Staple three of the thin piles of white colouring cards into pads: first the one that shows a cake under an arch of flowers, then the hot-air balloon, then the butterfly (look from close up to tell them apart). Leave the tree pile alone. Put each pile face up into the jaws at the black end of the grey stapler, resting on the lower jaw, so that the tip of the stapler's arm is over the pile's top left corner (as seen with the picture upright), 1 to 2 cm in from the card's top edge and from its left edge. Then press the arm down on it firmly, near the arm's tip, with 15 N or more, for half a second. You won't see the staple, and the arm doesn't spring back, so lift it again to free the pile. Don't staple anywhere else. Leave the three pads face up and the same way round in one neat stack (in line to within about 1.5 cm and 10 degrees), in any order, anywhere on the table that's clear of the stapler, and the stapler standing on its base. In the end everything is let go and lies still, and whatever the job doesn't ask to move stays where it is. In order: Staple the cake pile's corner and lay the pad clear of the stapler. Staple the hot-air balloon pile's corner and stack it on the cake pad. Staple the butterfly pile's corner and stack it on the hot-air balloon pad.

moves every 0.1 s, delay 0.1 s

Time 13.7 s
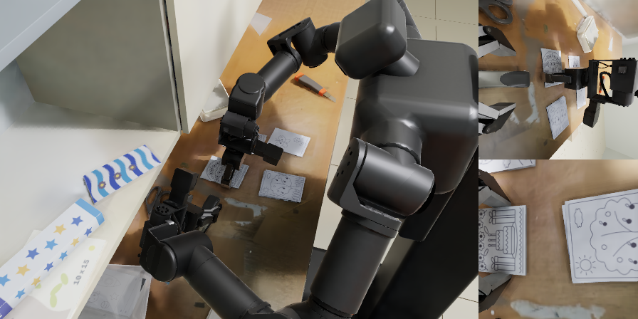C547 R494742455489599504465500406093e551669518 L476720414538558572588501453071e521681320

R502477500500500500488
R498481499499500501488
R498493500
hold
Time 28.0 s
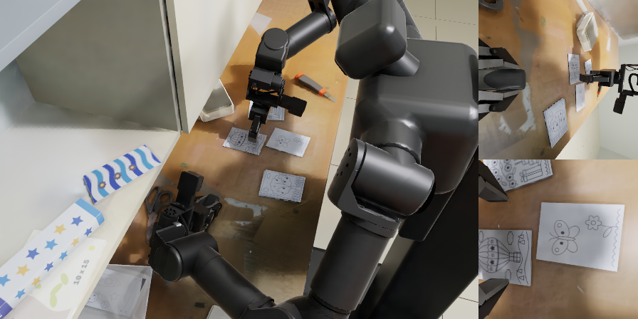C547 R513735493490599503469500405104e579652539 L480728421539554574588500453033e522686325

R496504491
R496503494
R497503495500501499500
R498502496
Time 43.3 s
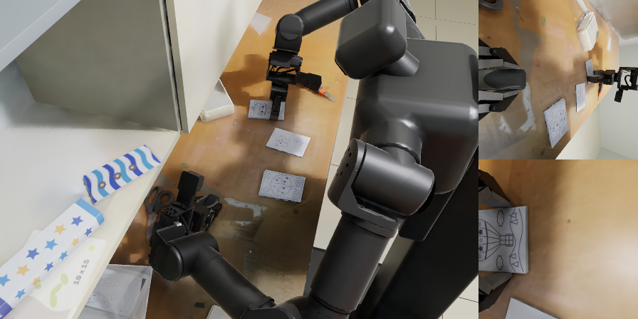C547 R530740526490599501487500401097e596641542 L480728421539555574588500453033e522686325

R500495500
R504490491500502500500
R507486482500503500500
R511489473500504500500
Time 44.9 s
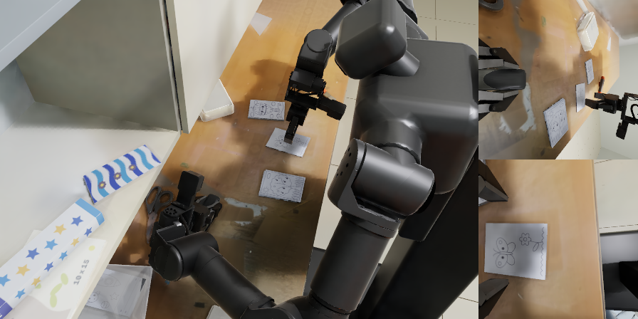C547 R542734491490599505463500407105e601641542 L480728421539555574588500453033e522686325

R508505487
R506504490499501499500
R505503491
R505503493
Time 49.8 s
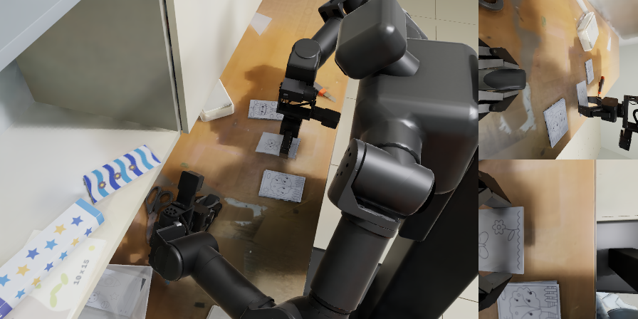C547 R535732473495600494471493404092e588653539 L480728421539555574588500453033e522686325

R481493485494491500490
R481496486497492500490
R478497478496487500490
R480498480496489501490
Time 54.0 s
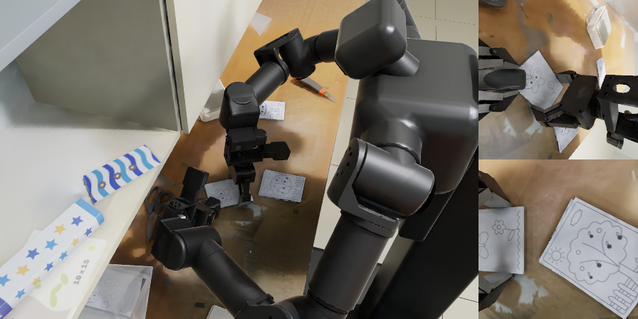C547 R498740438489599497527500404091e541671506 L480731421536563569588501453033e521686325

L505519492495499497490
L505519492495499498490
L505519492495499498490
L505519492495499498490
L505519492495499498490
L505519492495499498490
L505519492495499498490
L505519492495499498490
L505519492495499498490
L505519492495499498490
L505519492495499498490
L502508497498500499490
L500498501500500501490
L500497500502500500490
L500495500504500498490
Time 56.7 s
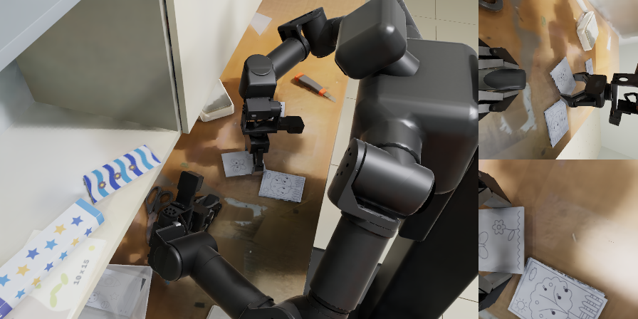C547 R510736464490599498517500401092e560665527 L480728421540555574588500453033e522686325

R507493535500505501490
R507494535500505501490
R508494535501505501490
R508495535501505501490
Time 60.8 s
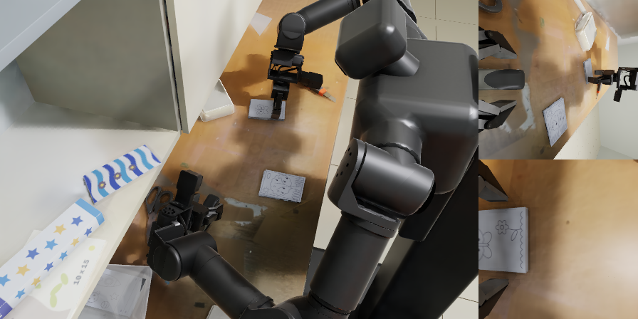C547 R531738526489599501488500401105e598639542 L479726420540554574588500452064e522685324

R513467502 L490472483
R521469502 L490470483
R526475501 L491475485
R525480501 L492481489
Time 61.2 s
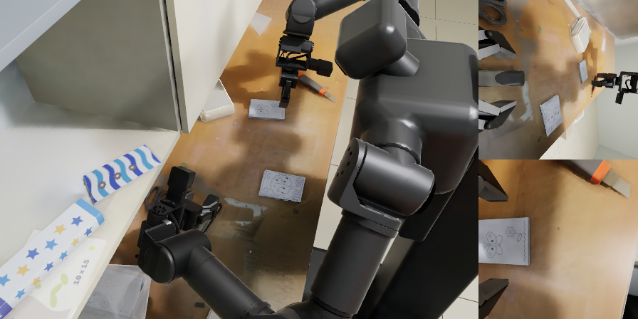C547 R537726526489599501488500401105e605631542 L476715414540554574588500452064e521681319

R515490500 L496490494
R505497500 L498496498
R501500499
hold
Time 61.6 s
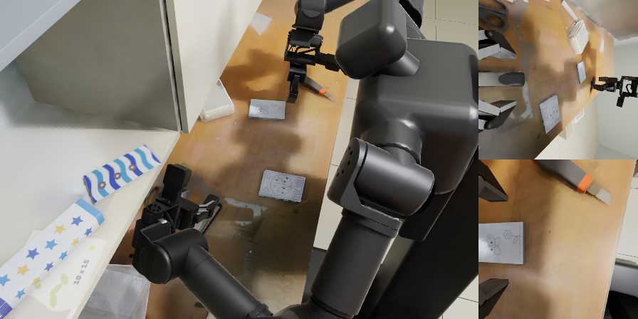C547 R542722526488599501488500401105e610625541 L475711412540554574588500453064e520680318

hold
hold
hold
hold
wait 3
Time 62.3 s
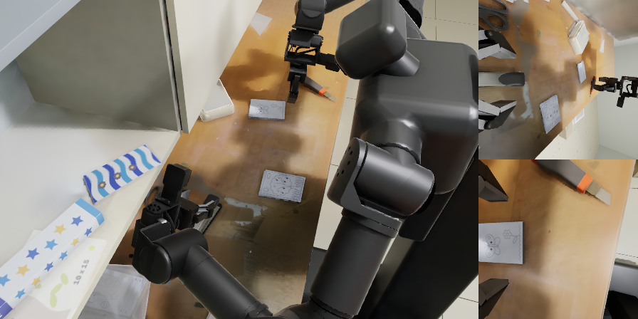C547 R542722526488599502488500401105e610625541 L475711411540554574588501453064e520679318

hold
hold
hold
hold
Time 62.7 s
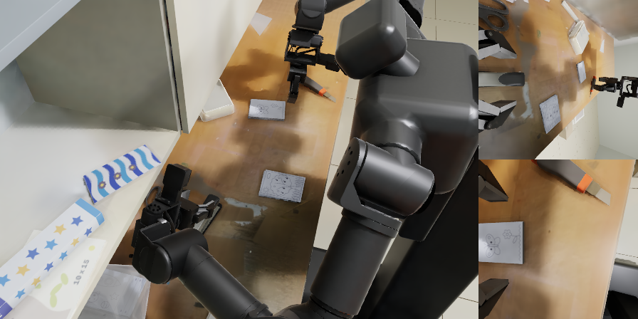C547 R542722526489599502488500401105e610625541 L475711411540554574588501453064e520679318

hold
hold
hold
hold
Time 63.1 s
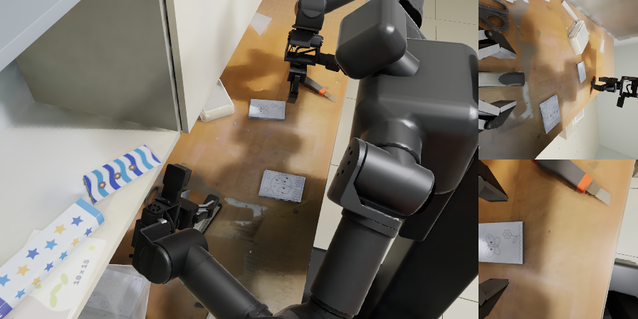C547 R542722526489599502488500401105e610625541 L475711411540554574588501453064e520679318

done
